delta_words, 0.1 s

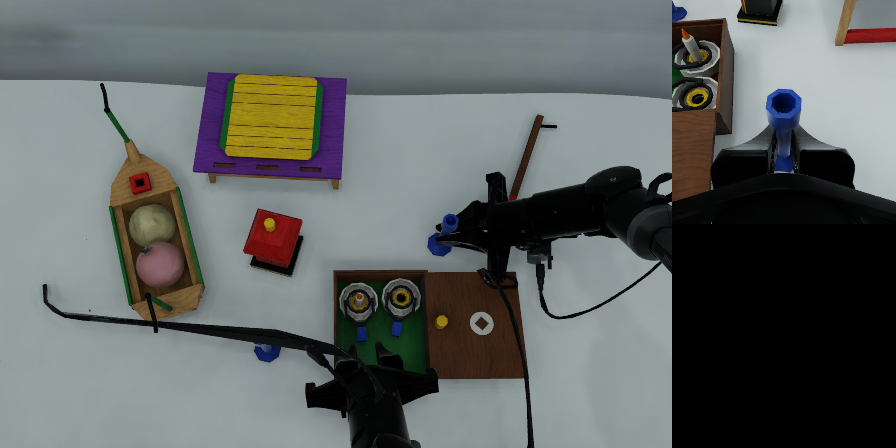R 153 747 272, -76 64 8, 10 0 99, 11. L 39 723 106, -2 78 62, 99 -6 11, 24. Camera 791, 0 93 36, 100 0 0

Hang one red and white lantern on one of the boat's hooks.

R left 1 near 2 tipaway 0 close 11 L left 3 down 9 away 7 tipaway 1 cw 2 tipleft 2 open 1
